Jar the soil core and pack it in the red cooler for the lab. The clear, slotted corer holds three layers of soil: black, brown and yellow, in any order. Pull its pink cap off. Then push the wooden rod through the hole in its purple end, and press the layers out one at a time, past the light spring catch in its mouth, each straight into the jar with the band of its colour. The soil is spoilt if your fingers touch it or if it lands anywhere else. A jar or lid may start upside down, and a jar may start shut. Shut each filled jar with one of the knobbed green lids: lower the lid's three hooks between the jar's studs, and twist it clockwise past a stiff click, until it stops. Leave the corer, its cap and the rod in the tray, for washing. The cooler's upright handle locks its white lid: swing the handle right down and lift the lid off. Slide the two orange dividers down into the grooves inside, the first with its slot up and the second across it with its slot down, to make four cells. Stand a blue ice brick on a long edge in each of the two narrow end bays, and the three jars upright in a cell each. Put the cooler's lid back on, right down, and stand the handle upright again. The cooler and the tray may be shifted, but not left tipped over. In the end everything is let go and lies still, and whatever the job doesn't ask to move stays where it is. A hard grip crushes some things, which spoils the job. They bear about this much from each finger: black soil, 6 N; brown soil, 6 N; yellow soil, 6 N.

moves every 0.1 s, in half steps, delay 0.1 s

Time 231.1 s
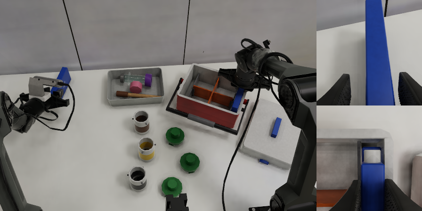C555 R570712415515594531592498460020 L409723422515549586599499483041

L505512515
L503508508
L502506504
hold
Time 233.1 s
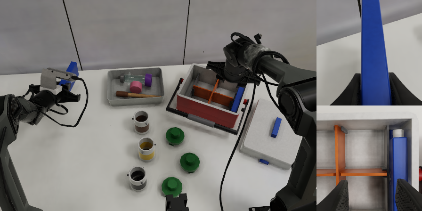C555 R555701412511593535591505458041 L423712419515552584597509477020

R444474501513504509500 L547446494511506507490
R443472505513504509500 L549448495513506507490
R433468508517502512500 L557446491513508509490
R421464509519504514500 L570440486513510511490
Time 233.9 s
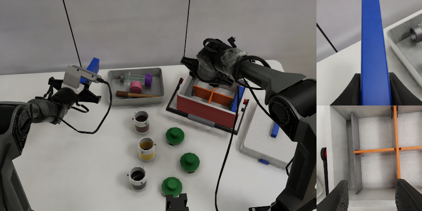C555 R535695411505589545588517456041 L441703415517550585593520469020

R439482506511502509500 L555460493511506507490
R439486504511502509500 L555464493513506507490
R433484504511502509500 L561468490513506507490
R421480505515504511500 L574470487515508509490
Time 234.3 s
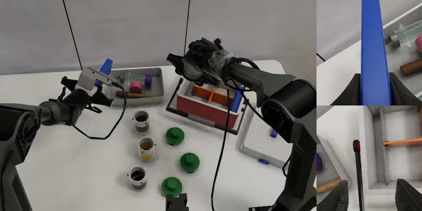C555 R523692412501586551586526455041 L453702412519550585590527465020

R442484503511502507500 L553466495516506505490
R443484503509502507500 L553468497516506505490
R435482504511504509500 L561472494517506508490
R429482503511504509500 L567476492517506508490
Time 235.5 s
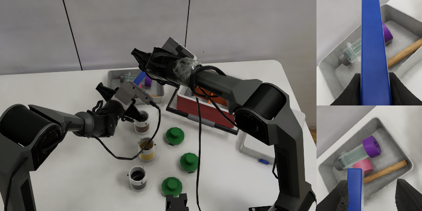C555 R496686412493578563580542457041 L477704404523548585580541456020

R484494502 L519470514514500499490
R486494503504500500500 L519470514514500499490
R486494503504500502500 L517470512514500499490
R492496503 L511470513512498497490
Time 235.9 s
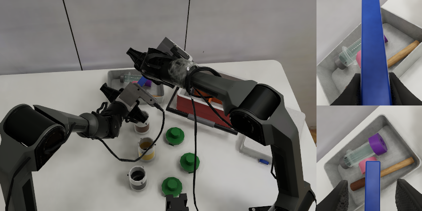C555 R494685412493577564579543456041 L480704404523547585578543455020

R496496502 L507470515512498497490
R498496502 L502468516512498497490
R498498504 L502468516513498495490
R500498504 L502468516513498495490
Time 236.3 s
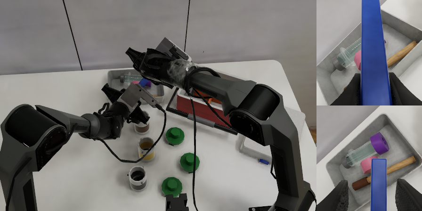C555 R493685412493577564578544456041 L481704404523547585578543455020

R500498502 L502470516511498495490
L501474512508498497490
L501482508506498497490
L500490504
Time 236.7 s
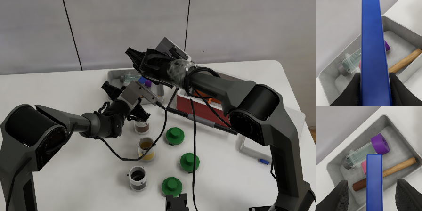C555 R493685412493576564579544457041 L481701405523544587579544457020

L500492502
hold
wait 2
R495518514
R492532521
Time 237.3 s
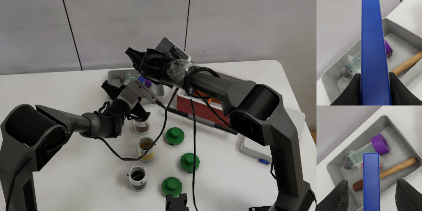C555 R493685412493576564579544457041 L481701406523543588580544458020

R489538527502500498500
R492530525
R498520526
R500514526
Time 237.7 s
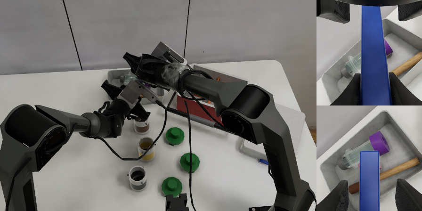C555 R491692415494576564580542457041 L481700406523543588580544458020

R500512524
R500512522
R500510520
R500510520
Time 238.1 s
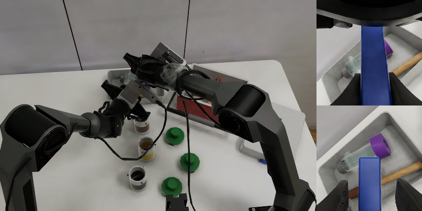C555 R491694417494576564580542457041 L481700406523542588580544458020

R500508520
R500506518
R501502514
R501500512
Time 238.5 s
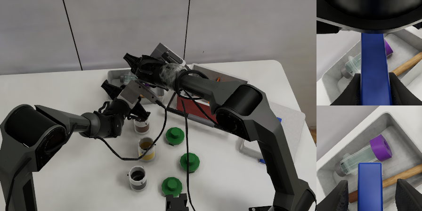C555 R491696418494576564580542457041 L481700406523542588580544458020

R501498510
R501496508
R501496508
R501496508
R501496508
R502498504
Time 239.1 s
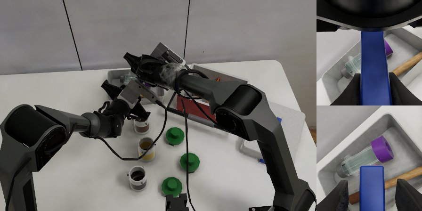C555 R491696420494576565579543457041 L481700406523542588580544458020

hold
hold
hold
R500500500500500500460
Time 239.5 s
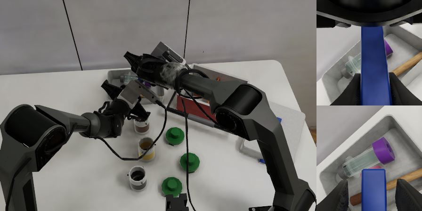C555 R491696420493576565579544457041 L481700406523542588580544458020

R500502500500500500460
R500502500500500500476
R500500500500500500481
R500500500500500500481
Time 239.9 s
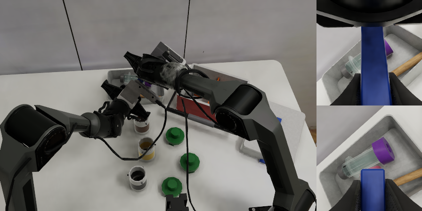C555 R491696420494576565579543457020 L481700406523542588580544458020

R500500500500500500481
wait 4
L500500500500500500521
L500502500500500500521
L500502500500500500517
R500494500 L498510498
R500490500 L498514496
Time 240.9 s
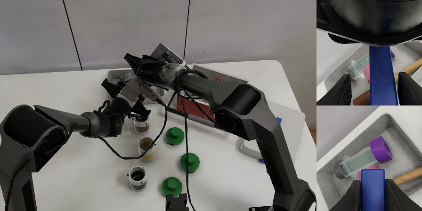C555 R491698420494576564580542457020 L481698406523541588580544459040

R500490500 L498514496
R500492500 L498512496
R500492500 L492502475
R500492502 L486492453
R500492502 L482480438
R498492502 L478470436
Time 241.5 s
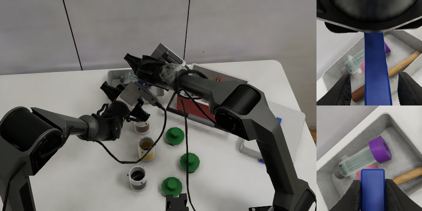C555 R491698420494576564580542457020 L480698400524542587580543458040

R525484512496498496490 L484478458
R552476523493496487490 L488490479
R568474526491496485490 L493498493
R578474527488498481490 L494498495
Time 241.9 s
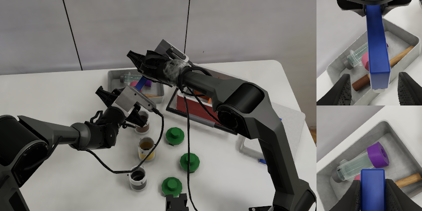C555 R497695423496578563583538458020 L479695395524542588580543458040

R580478528486498481490 L494498497
R572482523488498481490 L494498497
R574490523488496481490 L496500498
R578496523486496481490
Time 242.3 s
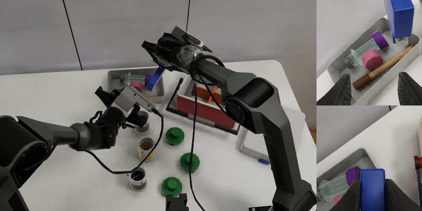C555 R508691427503581559586528458020 L478694395523542588580544458040

R572500523486496481490
R574506523486496481490
R570516523486496483490
R563526518486498483490
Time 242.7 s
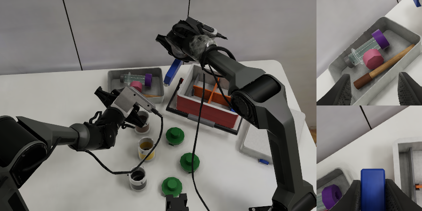C555 R522689433510583555590517459020 L478694395523542588580544458040

R547530512487498487490
R535534507487498489490
R526534506489498491490
R522534504491498491490
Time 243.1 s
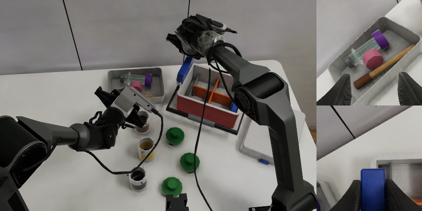C555 R529691436514584552591510459020 L478694395523542588580544458040

R518532502491500493490
R516530502492500495490
R516530502493500493490
R514530501493500493490
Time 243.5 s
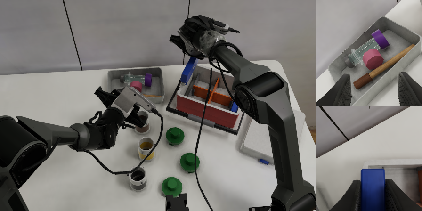C555 R532693437516585550591507459020 L478694395523542588580544458040

R514530501493498493490
R512528501493498493490
R510524501494498495490
R504522498494500497490
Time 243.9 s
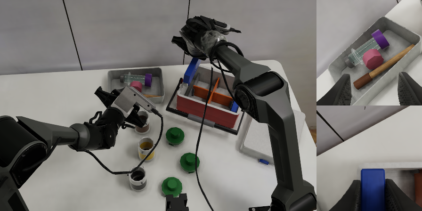C555 R534694437517585549591505460020 L478694395523542588580544458040

R502520498494500497490
R500520498
R500518498
R500514496
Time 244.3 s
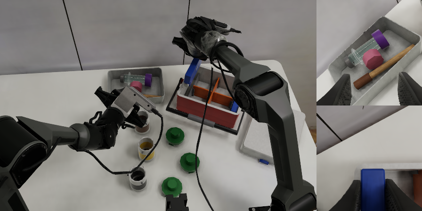C555 R534696437518586548592504460020 L478694395523542588580544458040

R500506498
R500502498
hold
hold
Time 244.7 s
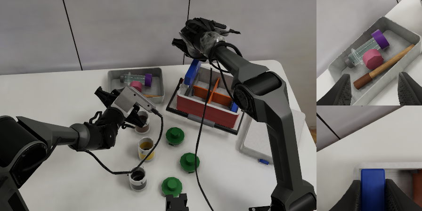C555 R534697437518586547592503460020 L478694395523542588580544458040

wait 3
R496500496502500498490
R493502493506498499490
R493520493
R494530497
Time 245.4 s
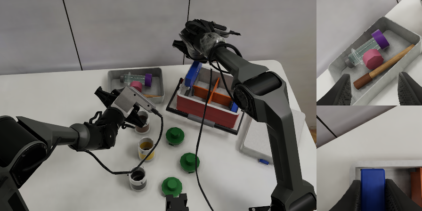C555 R535700436520586546591501459020 L478694395523542588580544458040

R485524505506498501490
R479518508506498503490
R475512510
R473510510
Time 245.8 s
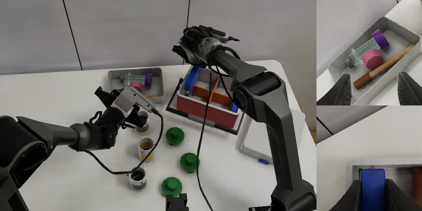C555 R535704436520586547591502459020 L478694395523542588580544458040

R477512510
R483516506
R491522507
R493522505
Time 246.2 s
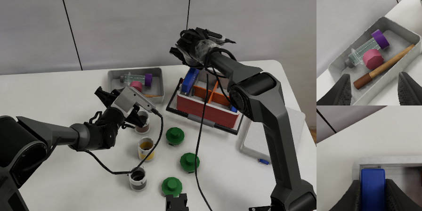C555 R533706437519586548591502459020 L478694395523542588580544458040

R496524504
R496518502
R494516501502498498490
R492516501
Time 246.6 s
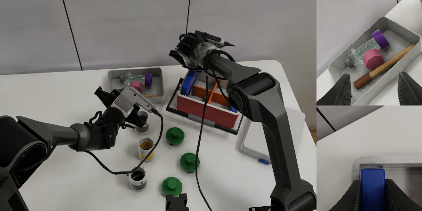C555 R533709437519586548591502459020 L478694395523542588580544458040

R492518501
R492520499502498498490
R492514499
R492510499
